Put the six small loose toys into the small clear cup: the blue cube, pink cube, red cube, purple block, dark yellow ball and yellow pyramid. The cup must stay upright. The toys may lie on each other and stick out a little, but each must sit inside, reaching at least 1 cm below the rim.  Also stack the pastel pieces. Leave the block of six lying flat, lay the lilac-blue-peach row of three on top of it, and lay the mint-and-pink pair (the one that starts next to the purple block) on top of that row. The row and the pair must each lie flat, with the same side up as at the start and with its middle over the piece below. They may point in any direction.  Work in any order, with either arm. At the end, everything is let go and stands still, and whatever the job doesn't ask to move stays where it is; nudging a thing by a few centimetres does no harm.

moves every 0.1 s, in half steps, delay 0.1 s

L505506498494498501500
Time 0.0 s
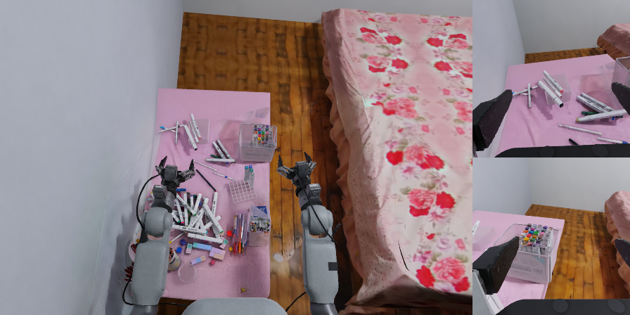C562 R554768396488526596599498513101e565769233 L446774395512528595599501488101e430768234

L512510497486498504500
L536520493485488500500e508500512
L552530488486480498500e532504508
L578548479485480496460
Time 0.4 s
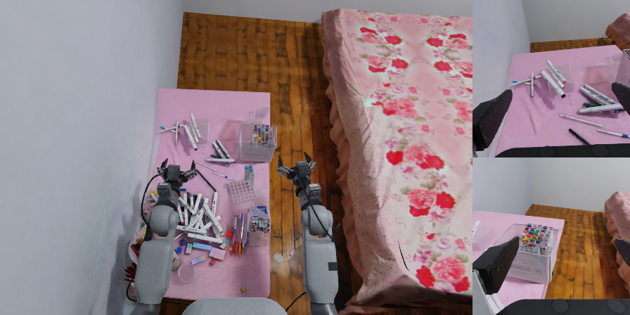C562 R554768396488526596599498513101e565769233 L448778393504537593600501495101e432769235

L577548477487478495460
L575554471484478494460e567504499
L571558468482480495460e538500507
L571552468480486500470
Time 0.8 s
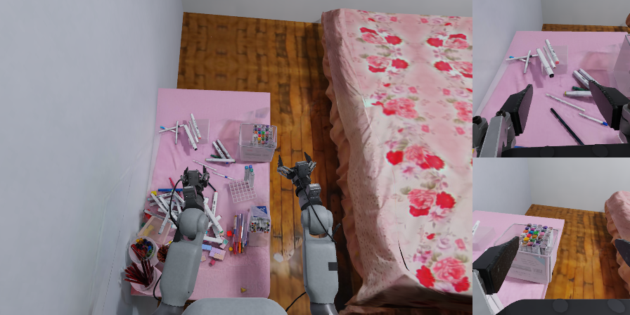C562 R554768396488526596599498513101e565769233 L461788388490546588599498513055e446770235

L576550464477490503482
L567542464474494505494e496496541
L561536464473500508500e492494545
L544522472476506511500
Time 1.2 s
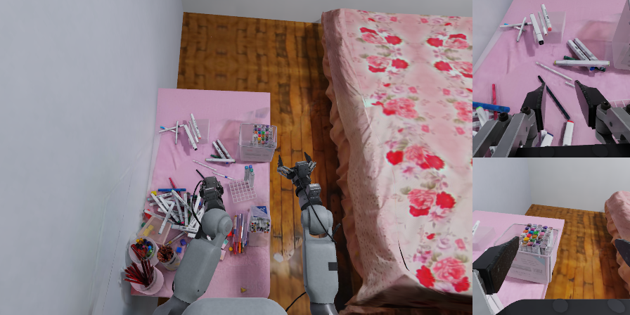C562 R554768396488526596599498513101e565769233 L474798380482561577598503520031e447769241

L539520474477508508500
L523510479479508512500e420470590
L526508480479510512500e432464589
L521504482479512512500
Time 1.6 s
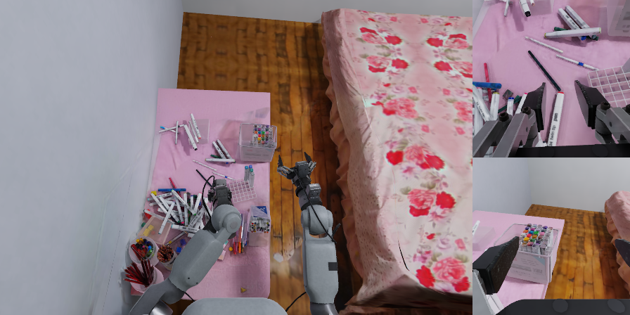C562 R554768396488526596599498513101e565769233 L481803373482574565598511515031e436765255

L521506478478514510500
L516506477478514510500e457450580
L514506476477514512500e462444582
L512504477477514512500
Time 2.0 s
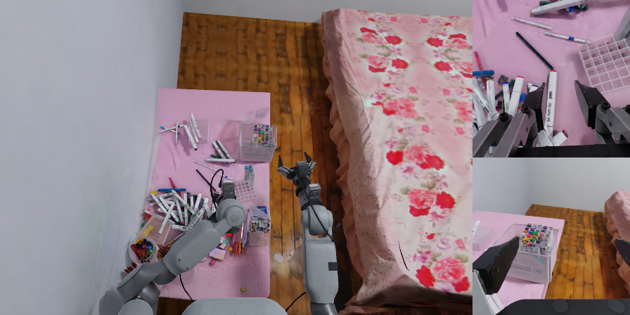C562 R554768396488526596599498513101e565769233 L486806366483583552598518503031e427756271

L513506475477516512500
L509508472474516511500e455382616
L498502477476518515500e471380607
L497500473474520516500
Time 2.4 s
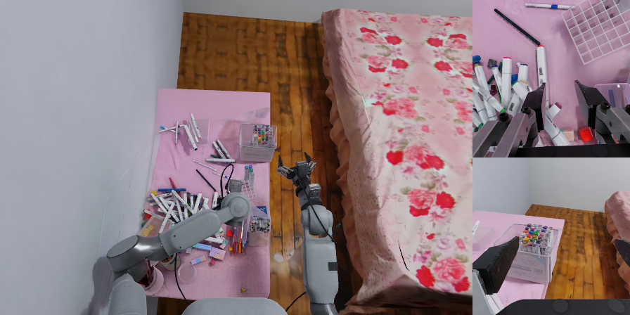C562 R554768396488526596599498513101e565769233 L490809358483592536597523488031e421740289

L504508459467522515500
L503510453466522513500e517418558
L497508453469522514500e521382572
L490510452473522512500
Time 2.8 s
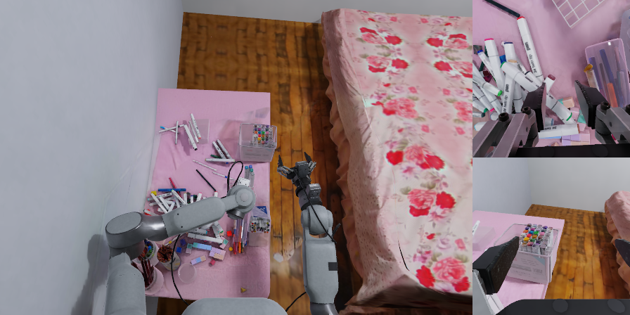C562 R554768396488526596599498513101e565769233 L492811347480597515592524468031e422723302

L483506457477520512500
L480510450478518510500e544370546
L477510449482518508500e550382535
L464516433485518506500
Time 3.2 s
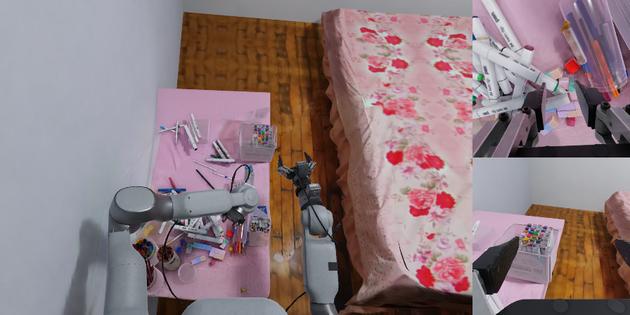C562 R554768396488526596599498513101e565769233 L491814334477597499585520452031e429699313

L461522412485518505500
L461534393486514498500
L458536392493510494500e445520485
L459542398495506493500
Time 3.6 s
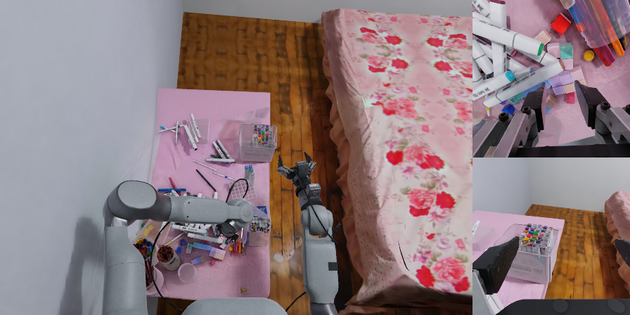C562 R554768396488526596599498513101e565769233 L484818318476597494580516442031e428692314

L468544407497506493500
L477538443499502494500
L483534462e497506499
L494518485e511494504
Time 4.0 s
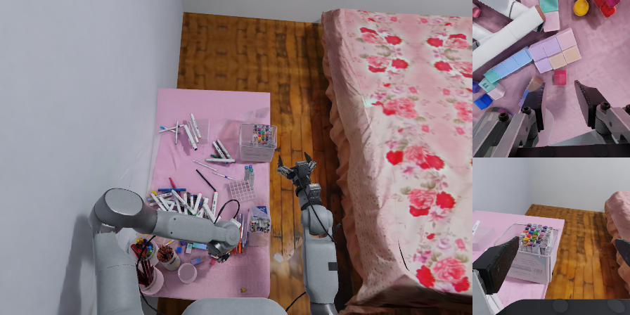C562 R554768396488526596599498513101e565769233 L478826304481598494579512440031e419697311

L495504498
hold
hold
hold
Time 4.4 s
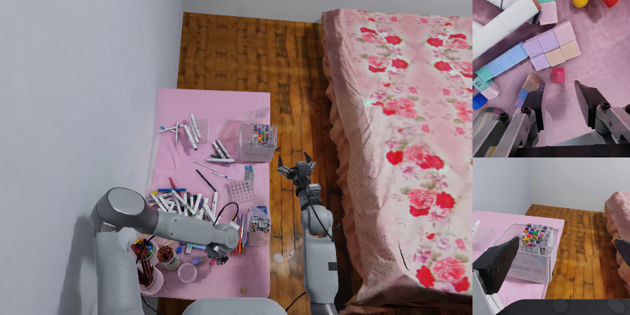C562 R554768396488526596599498513101e565769233 L477828303480598494579512440031e420697311

L499506498
L497512497500502500500
L496514495
L496514495e516492506
L494516496500502500500e519490509
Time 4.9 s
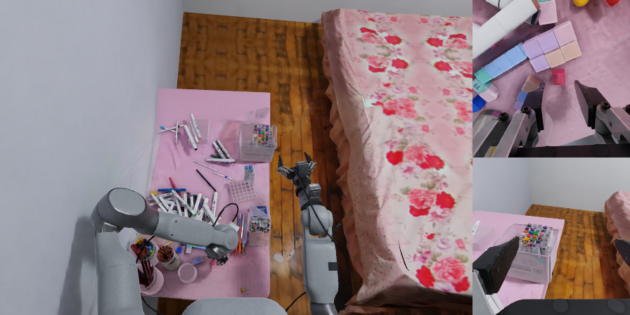C562 R554768396488526596599498513101e565769233 L477830303481598494578512439031e421697311

L490512502
L492512501
L496514500500502500500
L497514497
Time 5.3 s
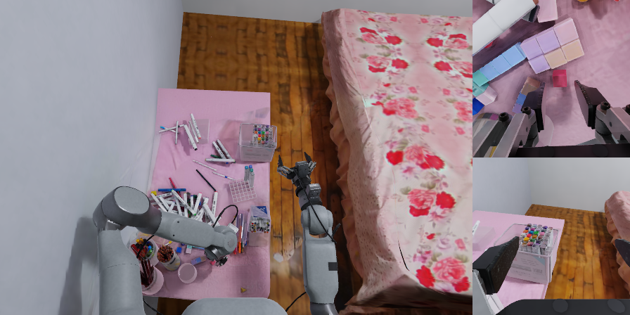C562 R554768396488526596599498513101e565769233 L476832303481598495578512438031e423696312

L496514495e515500504
L497514497e515498504
L494512501
L497510503
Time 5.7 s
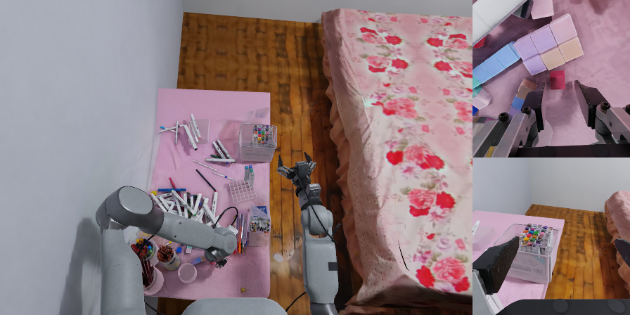C562 R554768396488526596599498513101e565769233 L476835302481598494577512437031e424696312

L500510500
L499510498
L499510498
L499510498
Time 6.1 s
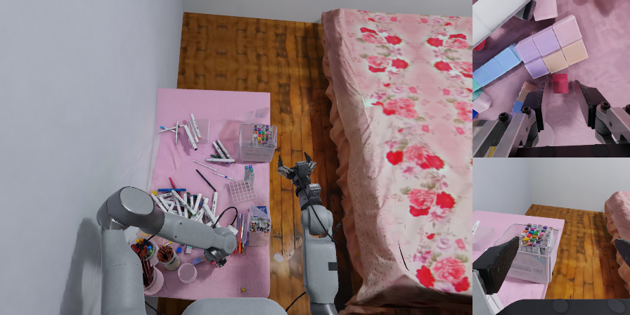C562 R554768396488526596599498513101e565769233 L475836302481598495577512437031e425697312

L499510498
L499510498
L499510498
L500500500
